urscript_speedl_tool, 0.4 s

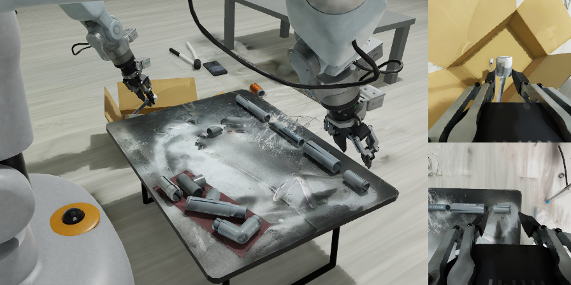R 287 480 690, 39 89 23, 50 1 -86, 63. L -224 654 1273, 33 92 21, 84 -18 -52, 32. Camera 823, 0 54 84, 100 0 0

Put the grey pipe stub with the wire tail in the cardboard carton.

speedl(in_tool([0.000, 0.000, 0.000, 0.00, 0.00, 0.00]), a=5) # right
rq_move(78) # right
speedl(in_tool([-0.027, -0.023, 0.112, 0.01, 0.05, -0.21]), a=5) # left
rq_move(215) # left
